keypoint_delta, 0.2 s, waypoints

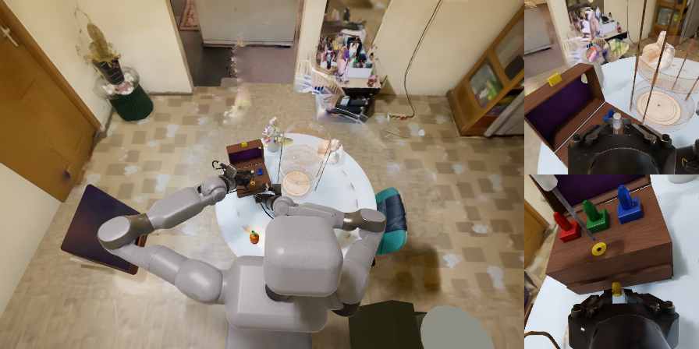R -33 1306 589, -45 73 51, 89 37 25, 15. L -43 1127 625, 47 64 60, 79 0 -62, 13. Camera 1331, 0 88 48, 100 0 0

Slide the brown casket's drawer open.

R500500500514506504486494496 L500500500490500509510500492
